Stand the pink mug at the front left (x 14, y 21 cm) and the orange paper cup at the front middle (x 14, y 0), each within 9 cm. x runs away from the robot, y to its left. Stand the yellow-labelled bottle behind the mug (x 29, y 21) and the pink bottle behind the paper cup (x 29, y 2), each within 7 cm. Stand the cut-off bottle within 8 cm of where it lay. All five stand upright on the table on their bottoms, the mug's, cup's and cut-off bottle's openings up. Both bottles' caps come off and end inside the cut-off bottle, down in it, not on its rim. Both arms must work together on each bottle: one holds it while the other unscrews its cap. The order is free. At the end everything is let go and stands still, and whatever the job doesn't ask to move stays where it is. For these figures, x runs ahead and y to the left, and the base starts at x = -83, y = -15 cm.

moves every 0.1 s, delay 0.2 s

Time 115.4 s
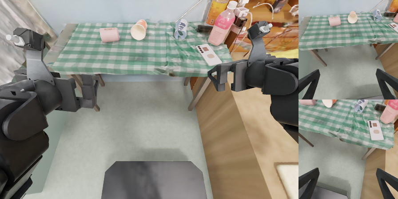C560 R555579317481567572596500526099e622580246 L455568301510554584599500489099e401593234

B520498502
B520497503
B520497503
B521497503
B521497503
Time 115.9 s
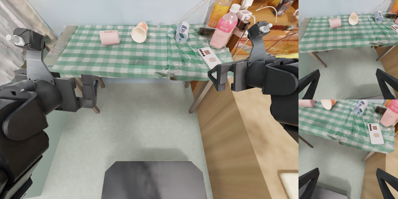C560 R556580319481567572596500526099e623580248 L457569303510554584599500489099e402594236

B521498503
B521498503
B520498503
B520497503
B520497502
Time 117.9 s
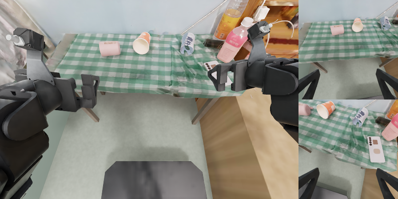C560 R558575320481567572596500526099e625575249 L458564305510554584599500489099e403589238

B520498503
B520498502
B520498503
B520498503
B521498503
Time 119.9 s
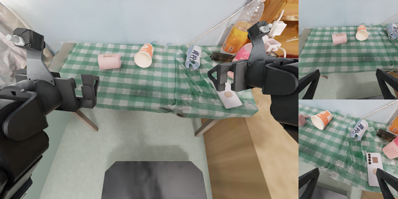C560 R553576317481567572597500526099e621577246 L454565301510554584599500489099e399591235

B521499503
B521499503
B521499502
B521499502
B520499503
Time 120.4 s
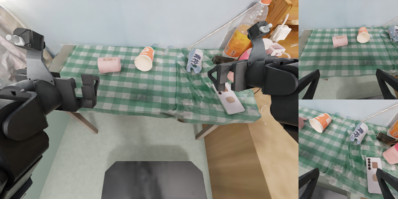C559 R556574320482567572597500525099e623574248 L457563306511554584599500487099e401588240

B520500503
B520500503
B521500503
B521500503
B521500503
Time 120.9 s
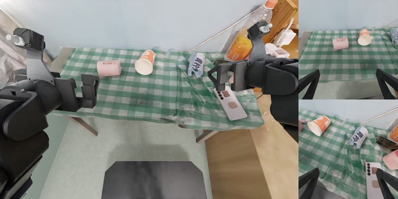C560 R556576321481567572597500526099e623576249 L457565305510554584599500489099e402590238

B521500502
B521500502
B521499503
B520499503
B520499503
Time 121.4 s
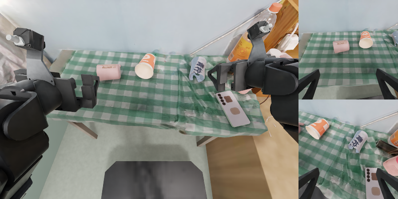C560 R554575319481567572597500526099e621575248 L455563304510554584599500488099e400589237

B520500503
B520500503
B521500502
B521500502
B521500503
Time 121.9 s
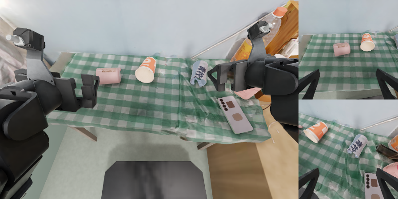C560 R555573321481567572597500525099e621573249 L455562306511554584599500488099e399587240

B521500503
B521500503
B521500503
B521500503
B516500502
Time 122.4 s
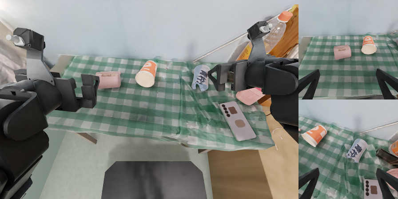C560 R556574319481567572597500525099e623575247 L457563304510554584599500488099e401589238

B510500501
B506500501
hold
hold
hold
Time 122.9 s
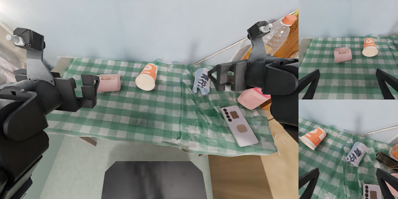C560 R554571318481567572597500526099e621572247 L454560303510554584599500488099e399586236

hold
L509509506499503500500
L518520511498507500500
L516524510496506501500
L514526513496502502500
L519526516
L524530519497501499500
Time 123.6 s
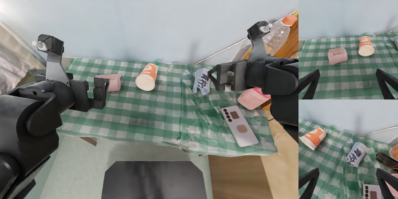C560 R554571318481567572597500526099e621572247 L460566306516554583598501480099e400587236

L518522513
L515522513498501500500
L520523517
L524531518497502500500
L518522513497501500500
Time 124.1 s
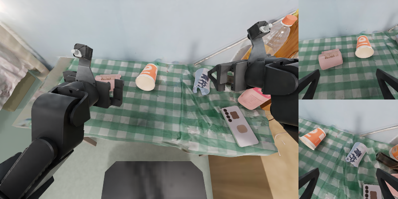C560 R554571318481567572597500526099e621572247 L469577314518554582598501478099e406590237

L516520514497501500500
L521521518
L525526521498502499500
L518518516
L516517517
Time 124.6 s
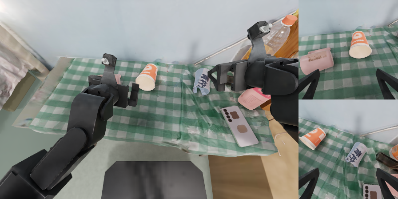C560 R554571318481567572597500526099e621572247 L477588319520557580597501476099e413594238

L520518519500501500500
L524521520499502500500
L519517517
L514513515
L512510514500501499500
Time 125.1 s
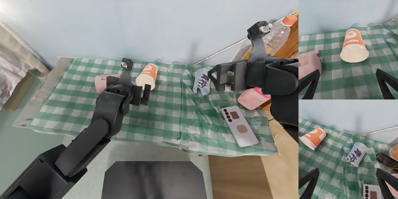C560 R554571318481567572597500526099e621572247 L485598326521557579596501474099e419596242

L511507513
L508505512
L509503511
L509502510
L508502509
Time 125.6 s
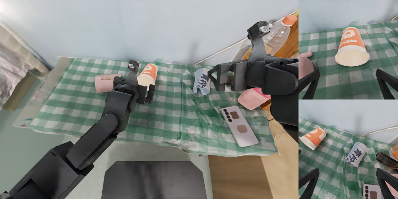C560 R554571318481567572597500526099e621572247 L488604330522558579596501473099e422597244

L509501509
L509501509500501499500
L508499508
L505497507
L505495505
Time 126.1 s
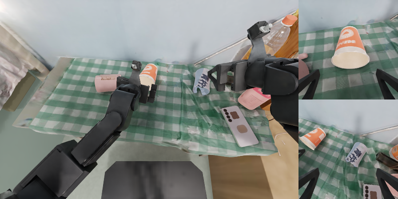C560 R554571318481567572597500526099e621572247 L490606332522558578596501472099e424597245

L505495505
L505495505
L505495505
L505495505
L505495505
L504496503
L502498501
hold
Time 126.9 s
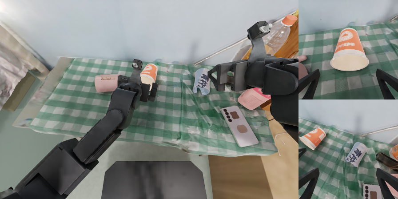C560 R554571318481567572597500526099e621572247 L491606333523558579596500472099e425597246

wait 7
L503503506
L505508512
L507516520
L507522524
L505524524498498502500
L502522522498498502500
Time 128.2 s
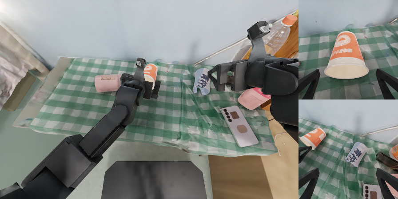C560 R554571318481567572597500526099e621572247 L495610340524556579596499471099e428597250

L501516516
L499512511
L498506505
L497501502
L497498502500500500495
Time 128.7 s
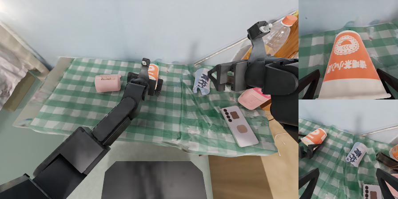C560 R554571318481567572597500526099e621572247 L497617347523558578596501472099e432597255

L497498502500500500495
L496498502500499500490
L495498501500499500490
L495499501500499500490
L496498501500499500490
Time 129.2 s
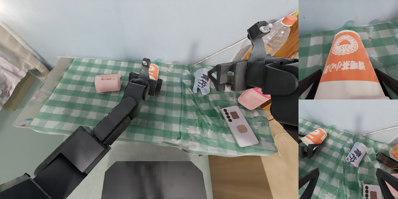C560 R554571318481567572597500526099e621572247 L497618347523558578596500471087e433597255

L495499501500499500495
L496499501500499500495
L495492501500499500495
L495485501500499500505
L495471500499499501500
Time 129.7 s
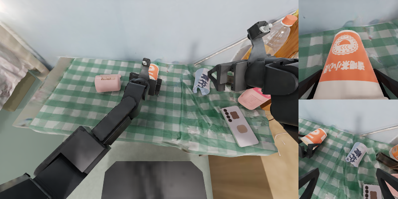C560 R554571318481567572597500526099e621572247 L497617347523559578596500471087e433596256

L495458500
L494459498498501502500
L491472492491502505500
L488484488488502507500
L485488488488503508500
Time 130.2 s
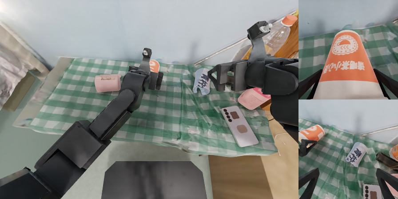C560 R554571318481567572597500526099e621572247 L498607343522570568595499470087e432594260

L484490487487503509500
L485491487486503509500
L487490488487503508500
L485491487487502508500
L484493487486502508500
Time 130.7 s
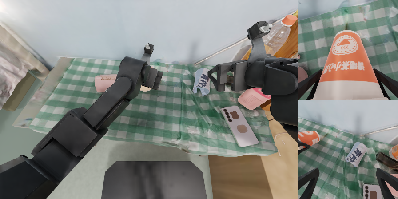C560 R554571318481567572597500526099e621572247 L495605336515587546594502465087e430587269

L472488495490506516500e459409567
L481490490488504512500e481424548
L485494485487505511500
L484495484485504510500
L482496486486502510500e499451521
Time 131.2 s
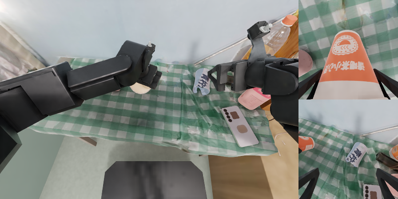C560 R554571318481567572597500526099e621572247 L492602328506598517591502458087e419557295

L482493491487502510500
L482494490486502509500
L484497489485502509500
L486496489485502510500e512461513
L488495491486502509500
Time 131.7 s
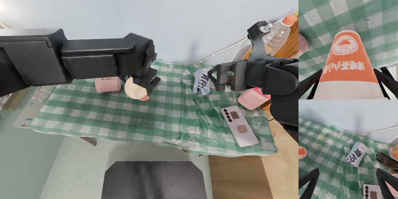C560 R554571318481567572597500526099e621572247 L487600318492599486587501451087e421536305

L492496492488503508500
L493506491489502506500
L493512496493502505500e515490506
L496509497496500503500e512490504
L497507503
